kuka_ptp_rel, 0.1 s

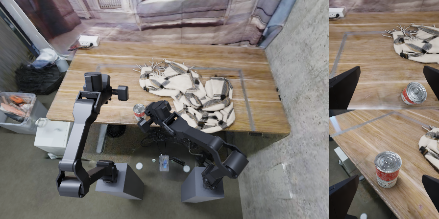R joints 48 86 53 0 0 0, 296 78 162, 56 62 -55, 74 -67 0, 86. L joints -2 67 72 -42 0 0, 345 236 300, 80 -3 -59, -4 -100 0, 86. Camera -130 -31 942, 50 2 -87, 5 -100 0

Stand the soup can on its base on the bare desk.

END
